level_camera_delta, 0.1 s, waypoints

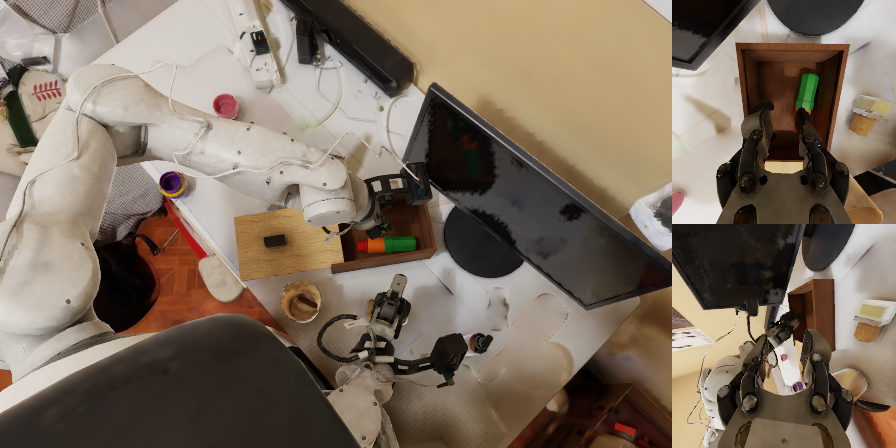R 100 844 130, 36 45 82, -7 89 -46, 47. L 91 957 282, 44 89 8, 19 -1 -98, 28. Camera 1041, 0 96 27, 100 0 0

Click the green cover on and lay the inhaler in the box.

R500500500500500498501 L501518500501502499499
